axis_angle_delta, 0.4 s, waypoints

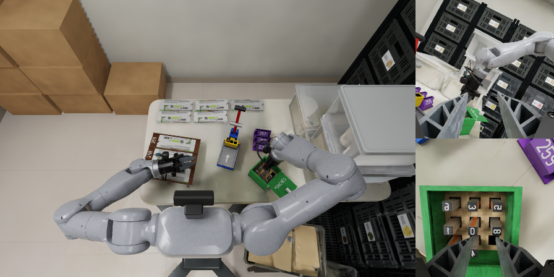R 344 -361 108, 3 1 -100, 67 -74 1, 24. L 304 20 273, 14 -97 18, -87 -3 50, 33. Camera -91 -32 1212, 48 -1 -88, -1 -100 1

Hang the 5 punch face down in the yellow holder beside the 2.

right position: 3.7 1.0 -0.8; rotation: -0.94 -0.03 0.35 1.5; gripper: 2.3
left position: 0.0 0.0 0.0; rotation: -0.25 -0.95 -0.17 0.1; gripper: 3.4
